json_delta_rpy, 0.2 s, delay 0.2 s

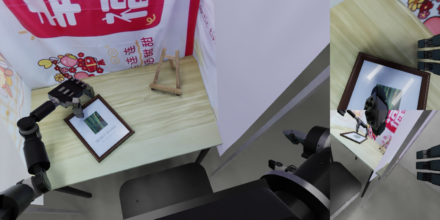R 91 -409 293, 53 57 -63, -42 82 39, 114, tips -111 -40 144, -161 -173 131, -136 -195 131, -109 -214 123. L 621 335 52, -23 23 -94, 97 -2 -24, 114, tips -112 42 144, -161 175 130, -136 197 129, -109 215 122. Camera 11 40 1060, 43 -12 -90, -26 -97 0

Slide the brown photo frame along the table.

{"right": {"position": {"x": 3.6, "y": 53.8, "z": -19.8}, "rotation": {"roll": 5.1, "pitch": 4.5, "yaw": 3.3}}, "left": {"position": {"x": -17.6, "y": -18.5, "z": -0.2}, "rotation": {"roll": 0.0, "pitch": -0.1, "yaw": -3.8}}}
